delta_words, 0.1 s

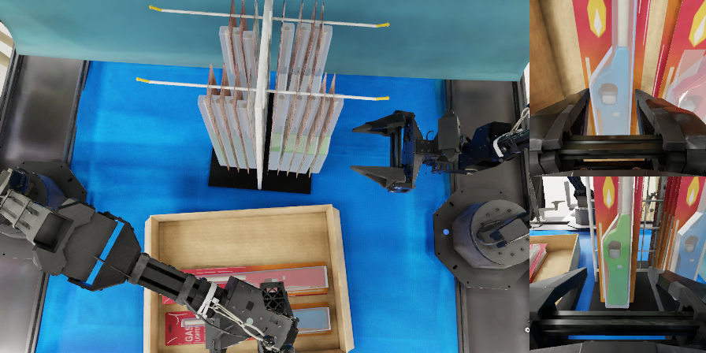R 185 765 266, -100 -1 9, 9 0 100, 70. L 25 895 -55, 1 100 0, -6 0 100, 50. Camera 916, 1 96 27, 100 -1 0

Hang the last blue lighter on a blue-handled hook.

R right 0 open 1 L right 0 close 41
